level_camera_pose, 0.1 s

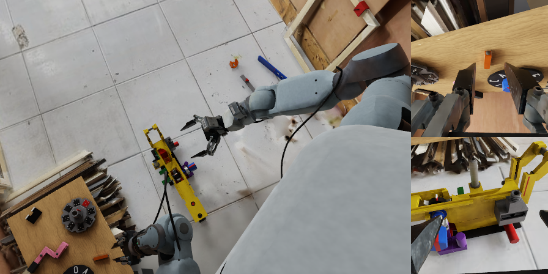R -66 1066 335, -84 45 -30, -34 -1 94, 101. L -270 1054 -10, -65 75 -16, 23 0 -97, 30. Camera 1181, 0 95 32, 100 0 0
R484767334416545470466499594101 L432764247435575484523500403030

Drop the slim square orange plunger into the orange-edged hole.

R483766334416545470466499594101 L431765247435575484523500403031
